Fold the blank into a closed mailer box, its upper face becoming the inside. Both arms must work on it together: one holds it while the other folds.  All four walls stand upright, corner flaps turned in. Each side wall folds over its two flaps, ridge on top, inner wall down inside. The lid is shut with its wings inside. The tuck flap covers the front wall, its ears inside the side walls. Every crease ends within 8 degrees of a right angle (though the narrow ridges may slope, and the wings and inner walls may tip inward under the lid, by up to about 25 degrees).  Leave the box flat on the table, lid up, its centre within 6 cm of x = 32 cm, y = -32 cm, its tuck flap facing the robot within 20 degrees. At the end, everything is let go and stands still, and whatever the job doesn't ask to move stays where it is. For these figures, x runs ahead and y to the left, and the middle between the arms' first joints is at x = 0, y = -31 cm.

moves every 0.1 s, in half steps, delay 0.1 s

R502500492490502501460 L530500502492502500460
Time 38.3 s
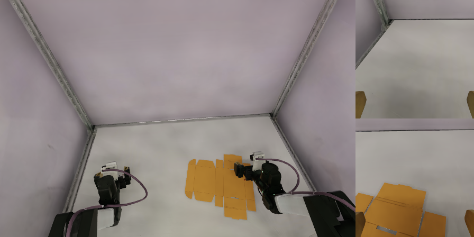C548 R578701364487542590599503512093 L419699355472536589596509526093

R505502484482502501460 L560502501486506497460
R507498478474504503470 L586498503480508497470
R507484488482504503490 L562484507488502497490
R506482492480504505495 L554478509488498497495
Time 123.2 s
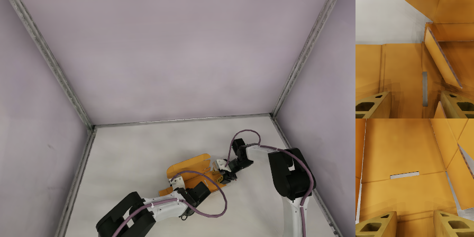C548 R539719352425564483477500597032 L493719331478583552593502536043

R508526492499496490500 L479476511508498500500
R506524492499496490500 L481476511508498498500
R506524492499498490500 L481476511508498498500
R507524490499498490500 L485478509508498500500
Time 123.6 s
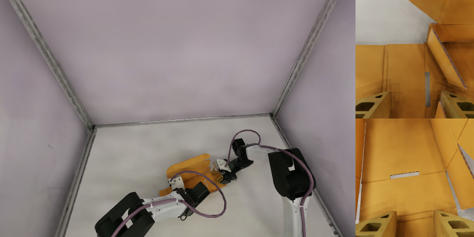C548 R539719352425564483478500597032 L492718331478582552593502536043

R506526492499496490500 L492484508506500500500
R506526492499496490500 L496496504
R507526490499496490500 L496500500
R508524492499498490500
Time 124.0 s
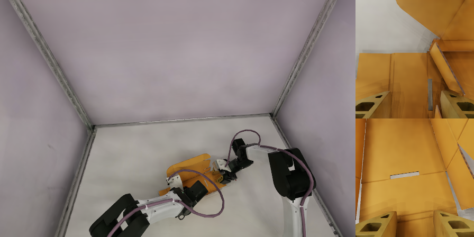C548 R539719352425564483478500597032 L491716332479581555593500536043

R506524492499498490500
R507526490499496490500
R507526490499496490500
R506524492499496490500
R506524492499496490500 L502494502
R506524492499498490500 L502486504
R506524492499498490500 L504472504504500502500
R508524492499496490500 L506456506506500502500
R506524492499496490500 L513452513508500504500
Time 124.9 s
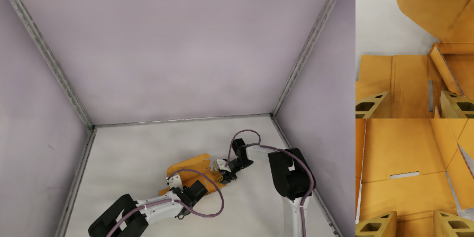C548 R539719352425564483478500597032 L490715333478580556593500537043

R506526492499496490500 L523452521510500505500
R508524492499498490500 L531464528510500505500
R506524492499498490500 L530480530508500506500
R509526490499498490500 L523496519504500508500
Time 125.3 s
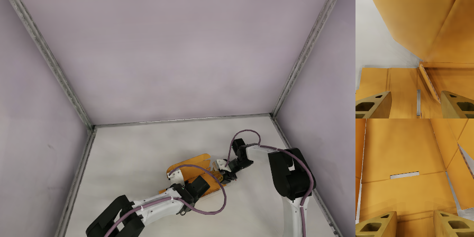C548 R539719352425564483478500597032 L493707337478576561593496538043

R507524490499496490500 L514512507499500510500
R507524490499496490500 L506520496495502512500
R509526490499496490500 L506526494493502510500
R506524492499496490500 L508534494494502508500
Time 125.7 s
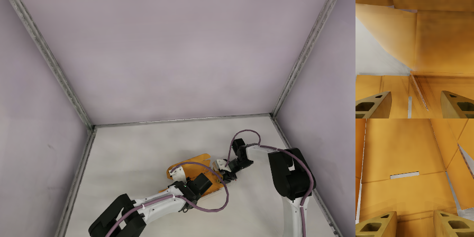C548 R539719352425564483478500597032 L494706340477574563592496538043

R506524492499498490500 L508542494494502508500
R508524492499498490500 L508544494494502508500
R508524492499496490500 L508544492496502506500
R507526490499496490500 L508544494496502506500
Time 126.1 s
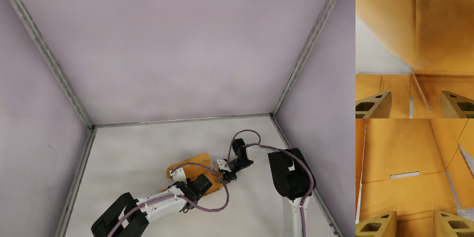C548 R539719352425564483478500597032 L494708339476575562592498538043

R506524492499496490500 L508544492496502506500
R506524492499498490500 L508548492496502506500
R508524492499498490500 L506542492496502506500
R509524490499496490500 L507538490496502506500
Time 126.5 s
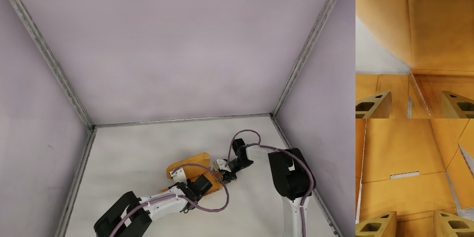C548 R539719352425564483478500597032 L494710340476575562592498538043

R506524492499496490500 L506532492496502506500
R508524492499496490500 L507530490496502506500
R508524492499498490500 L505530490496502506500
R506524492499498490500 L505530490496502506500
